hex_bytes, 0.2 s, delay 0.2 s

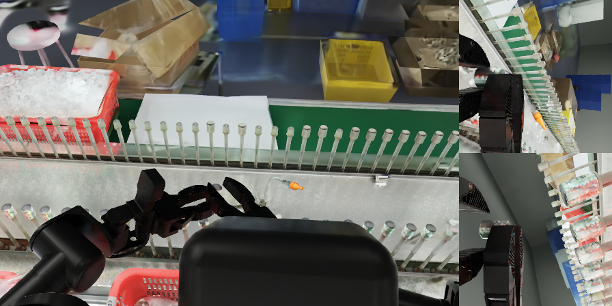R -22 683 506, -60 0 80, -75 -34 -56, 45. L -40 717 499, 75 34 57, 60 0 -80, 25. Camera 1063, 0 75 67, 100 0 0

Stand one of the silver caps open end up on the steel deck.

800800800800800800D9F8198027F6800800800DB4
